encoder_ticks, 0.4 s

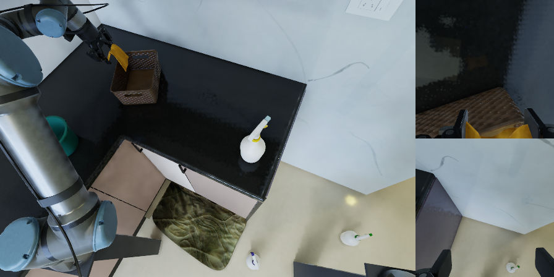R joints -74 -55 -111 -78 83 14, 379 -553 436, 47 -1 -88, 0 -100 1, 88. L joints -67 -128 -74 -69 75 -60, 746 582 117, 10 -23 -97, 98 -11 13, 64. Camera 62 -2 771, 44 13 -89, 14 -99 -7
1211,1418,790,1157,2992,2213,88,1283,592,1211,1258,2899,1369,64

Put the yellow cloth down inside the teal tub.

1211,1418,790,1157,2992,2213,88,1283,608,1234,1224,2899,1368,24
